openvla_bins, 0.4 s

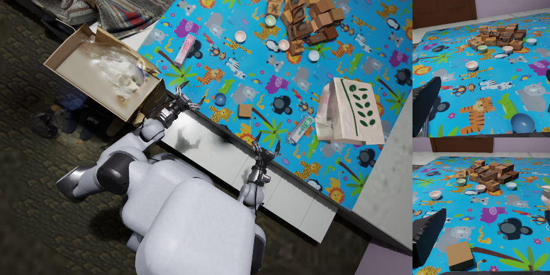R 312 -8 952, 39 -86 34, 90 43 7, 100. L -40 -235 933, 62 -70 36, 73 68 6, 100. Camera 1253, 11 -9 -99

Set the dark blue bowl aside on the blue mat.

112 111 147 115 125 119 255 128 128 128 128 128 128 255
